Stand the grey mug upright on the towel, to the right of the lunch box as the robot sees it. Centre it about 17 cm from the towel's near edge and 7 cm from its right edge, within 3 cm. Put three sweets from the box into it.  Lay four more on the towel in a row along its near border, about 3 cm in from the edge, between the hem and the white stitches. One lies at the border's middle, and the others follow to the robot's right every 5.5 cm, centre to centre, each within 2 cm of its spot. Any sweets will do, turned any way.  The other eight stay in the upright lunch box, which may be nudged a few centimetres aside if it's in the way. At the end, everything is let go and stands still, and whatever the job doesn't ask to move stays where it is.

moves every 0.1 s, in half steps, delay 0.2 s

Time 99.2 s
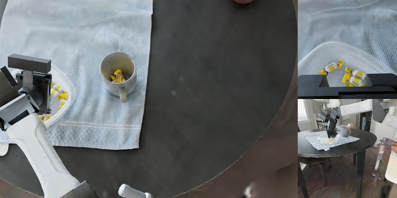C569 R432748346512574566598500482019

hold
R503500500500500500481
R503500500500500500481
R501500502500500500489
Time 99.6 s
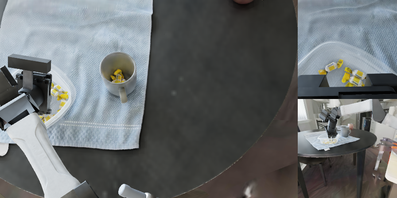C569 R433748345513575565598499482015

R501500502500500500489
R501500502500500500489
R500496503
R498492504501500502490
R497462503507500505490
R497436503511500507490
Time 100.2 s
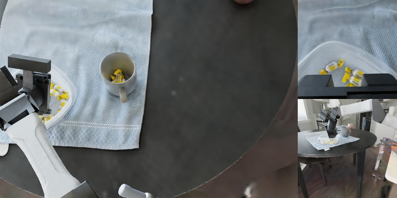C569 R433748345513575565598499482011

R497392503516500510490
R497346505522500513490
R497318503526500515490
R499302496526500515490
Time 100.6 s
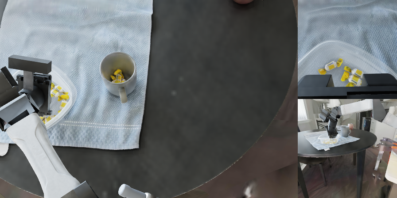C569 R433747344513575564598498482011

R502328487520500512490
R507366478514502507490
R506410482508502503490
R504436486507500502490
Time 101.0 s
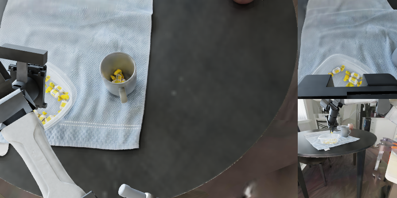C569 R434727343510571569598504482011

R500444494510502505490
R497444500511502507490
R498442501511502507490
R495436504514502507490
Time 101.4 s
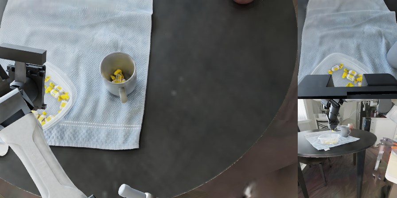C569 R435725341511572568598502482011

R495438504514502507490
R494442505514502507490
R495460507511500507490
R497486508505500503490
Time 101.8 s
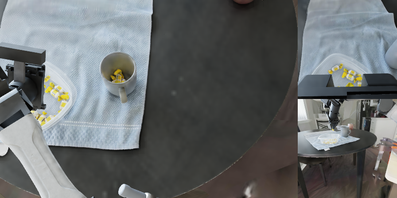C569 R435721341510571569598503482011

R498508507
R500524503
R501526502
R501526502
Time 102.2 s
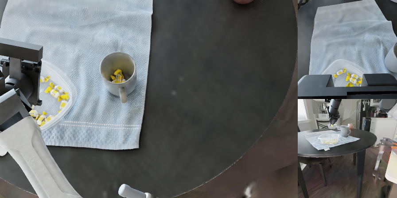C569 R434715341508568573598507482011

R501526502
R501524502
R501524502
R500522500
R500516500
R500506500
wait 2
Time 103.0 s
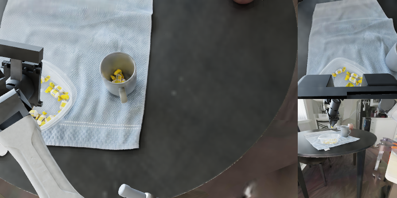C569 R434718341509569572598506482011

hold
R502498490503492500490
R506496482503484500490
R510488463508464501490
R503446461521448509490
R501412455533428517490
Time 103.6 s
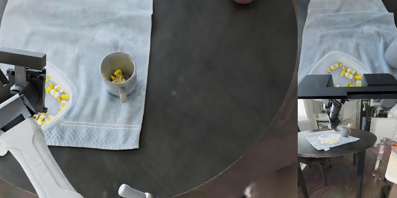C569 R436726338510572568599500486011

R493392461544414523490
R492398457546402524490
R490412448544394521490
R487448448540398516490
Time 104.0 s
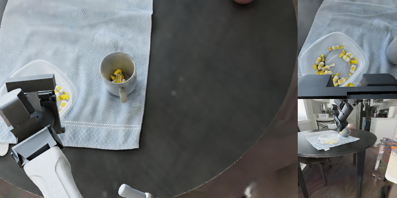C569 R442727326491572568599501512011

R486480446536404511490
R478534468529432509490
R474576488522456507490
R468572524519474507490
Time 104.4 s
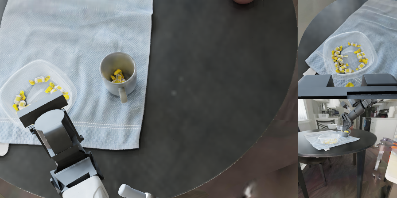C569 R446724317456562565585504553011

R469562553515484505490
R471530559514490507490
R475496560515494508490
R477478554518496509490
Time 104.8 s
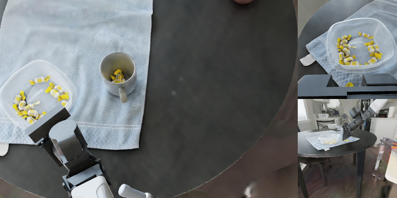C569 R444741316445560558574503567011

R481480542518496509490
R485498526512496505490
R492514515507496505490
R495508510505496503490
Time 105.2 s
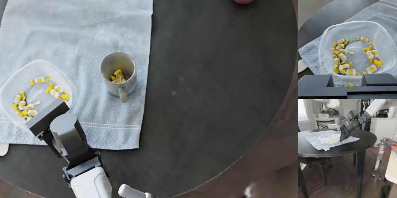C569 R441745323443556560574502568011

R495496507505496503490
R498496504
R498496501
hold
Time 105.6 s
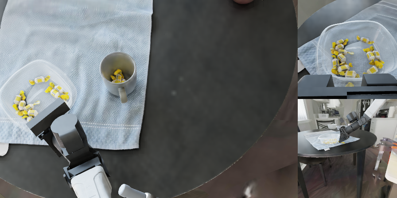C569 R441747324443555561573501568011

hold
R498498501501498502516
R500498500500498500516
R500500500500500500515
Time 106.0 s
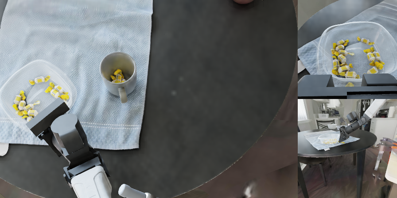C569 R440747325442554561573501568011

hold
hold
hold
hold
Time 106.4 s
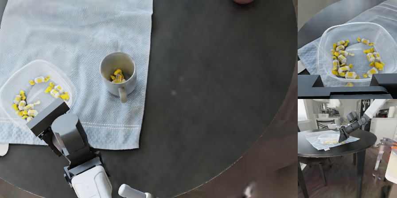C569 R440747325441554561572501569027

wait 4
R498494504501500502500
R497488508
R507468496
R518448482
R526406472500500500515
R530366467500500500515
R512340487503500500507
R500338503502502499500
R491388518491524484500
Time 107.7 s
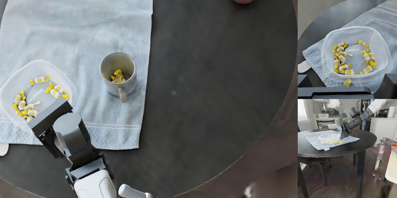C569 R444736322443554561573501568043

R496442517481548469500
R499496511472564458500
R505538512465574453500
R522564510463576450500
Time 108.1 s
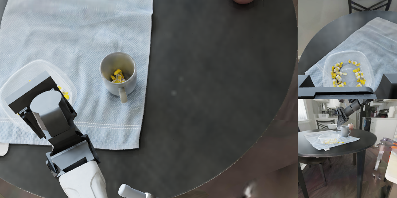C569 R440713328451554569580496560041

R539562509465574453500
R545540501475562461500
R543518495481550469500
R540504485489534478500
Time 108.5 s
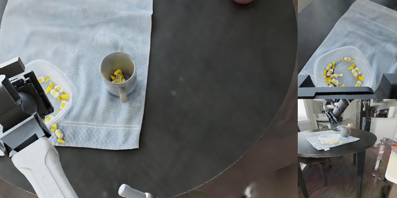C569 R434720333484570570592486535041

R530498483493520485500
R520500477494512490500
R511496485498508494500
R503492492
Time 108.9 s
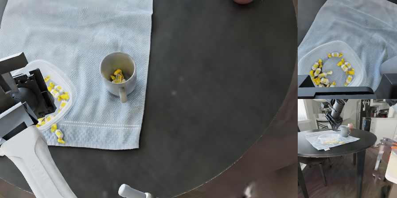C569 R439722334502574567595478521041

R500490494
R499490496
R499492498
R500496500
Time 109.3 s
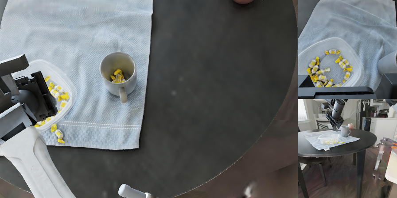C569 R440722332505575566595476519041

hold
hold
hold
R498504513498498501493
